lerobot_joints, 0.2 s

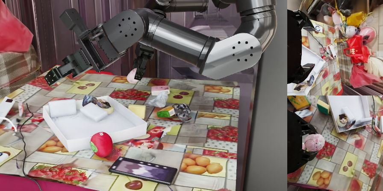R joints -7 -41 33 -110 -72 69 -37, 345 -194 93, 28 11 -95, 42 -91 2, 59. L joints 16 10 0 -124 5 53 -6, 462 227 197, 81 -13 -58, -16 -99 -1, 107. Camera -21 1116 510, 23 -91 -35, -97 -25 1
{"right_j1.pos": -6.7, "right_j2.pos": -41.4, "right_j3.pos": 33.3, "right_j4.pos": -110.2, "right_j5.pos": -72.1, "right_j6.pos": 68.9, "right_j7.pos": -36.7, "right_grip.pos": 55, "left_j1.pos": 15.8, "left_j2.pos": 9.6, "left_j3.pos": 0.0, "left_j4.pos": -123.8, "left_j5.pos": 5.4, "left_j6.pos": 53.4, "left_j7.pos": -5.9, "left_grip.pos": 100}

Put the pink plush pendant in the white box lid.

{"right_j1.pos": -9.0, "right_j2.pos": -30.4, "right_j3.pos": 35.4, "right_j4.pos": -107.7, "right_j5.pos": -74.7, "right_j6.pos": 72.4, "right_j7.pos": -46.6, "right_grip.pos": 17, "left_j1.pos": 15.8, "left_j2.pos": 9.6, "left_j3.pos": 0.0, "left_j4.pos": -123.8, "left_j5.pos": 5.4, "left_j6.pos": 53.4, "left_j7.pos": -5.9, "left_grip.pos": 100}
